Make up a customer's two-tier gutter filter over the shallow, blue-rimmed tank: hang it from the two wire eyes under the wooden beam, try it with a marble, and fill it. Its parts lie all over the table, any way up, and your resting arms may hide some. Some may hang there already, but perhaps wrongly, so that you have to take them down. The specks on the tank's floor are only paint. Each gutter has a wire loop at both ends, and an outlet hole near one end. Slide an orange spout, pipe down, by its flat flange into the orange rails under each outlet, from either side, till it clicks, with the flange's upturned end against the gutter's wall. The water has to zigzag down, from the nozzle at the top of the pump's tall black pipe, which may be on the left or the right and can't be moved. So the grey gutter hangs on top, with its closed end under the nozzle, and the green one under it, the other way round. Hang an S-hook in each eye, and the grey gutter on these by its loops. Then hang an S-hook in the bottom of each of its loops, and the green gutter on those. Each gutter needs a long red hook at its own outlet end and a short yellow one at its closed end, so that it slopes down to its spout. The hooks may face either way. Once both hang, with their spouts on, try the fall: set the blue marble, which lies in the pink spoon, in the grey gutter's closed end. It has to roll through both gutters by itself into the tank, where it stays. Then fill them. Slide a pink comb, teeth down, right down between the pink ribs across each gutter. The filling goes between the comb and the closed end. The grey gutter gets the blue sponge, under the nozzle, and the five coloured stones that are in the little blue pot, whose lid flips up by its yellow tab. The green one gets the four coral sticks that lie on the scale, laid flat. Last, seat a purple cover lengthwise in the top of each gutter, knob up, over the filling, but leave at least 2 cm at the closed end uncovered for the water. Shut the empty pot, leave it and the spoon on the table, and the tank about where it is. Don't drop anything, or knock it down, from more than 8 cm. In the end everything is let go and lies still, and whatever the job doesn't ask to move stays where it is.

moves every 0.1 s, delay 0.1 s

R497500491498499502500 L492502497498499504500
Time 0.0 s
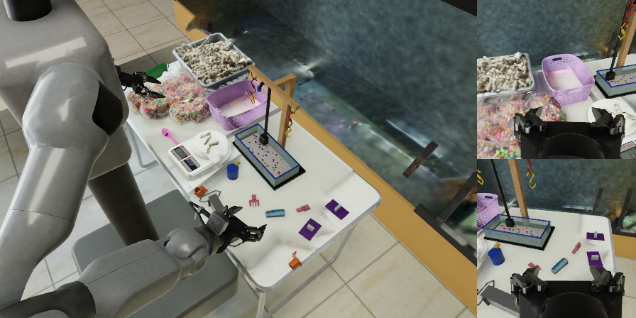C551 R514718372549558565577505437090e427617270 L429712510579555526532498405090e304640438

R495500482495498503500 L483503494497497508500
R491501468491496505500 L471503491495495512500
R487501459488495507500 L463504487493493516500
R486501451486494509500 L457505485491492519500
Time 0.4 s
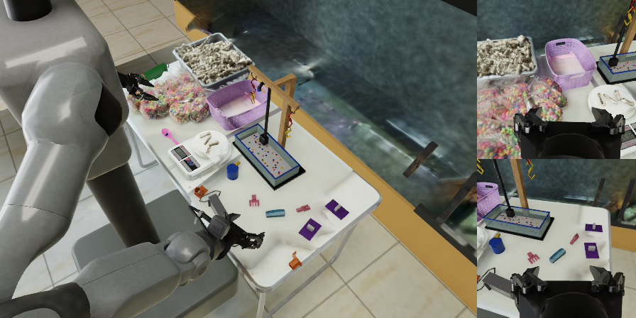C551 R512718364544566561579505439090e428609268 L420715507569568526538497407090e302635436

R485500448485494509500 L456503484491492519500
R486500446485494508500 L458503486492493518500e484467521
R485500447486494509500 L462503486493493517500e477441564
R486500450486494508500 L467504487494496516500
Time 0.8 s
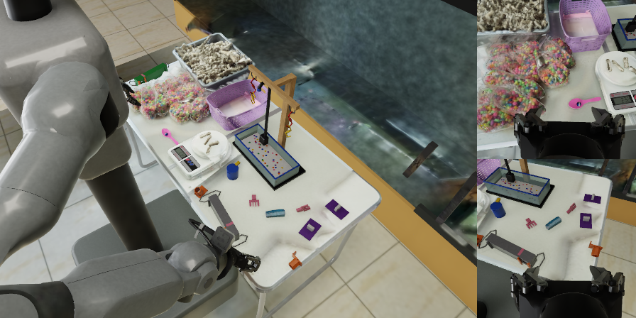C551 R506718344530581550583503445090e429594266 L402718502545586523551496414090e297625439

R489500452487495507500 L472505485494498513500
R490500461489496506500 L480504491496498509500
R492501467491497505500 L485502495497499507500e502477531
R493500477494497504500 L492501497498500503500e503481525
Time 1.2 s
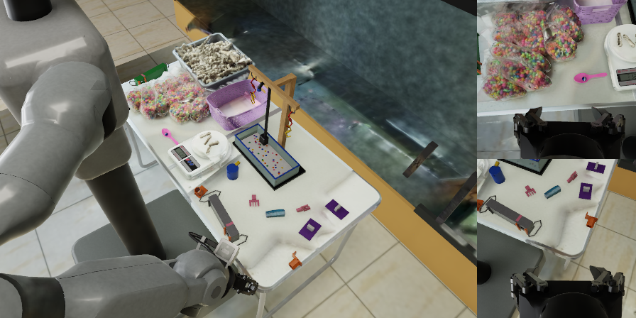C551 R502718327519591537586503450090e430585266 L391720497529594518555499417090e293609459

R495500481495498503500 L498499500
R498500490497499502500 L499500500
R499501496 Le502495508
Le501495508
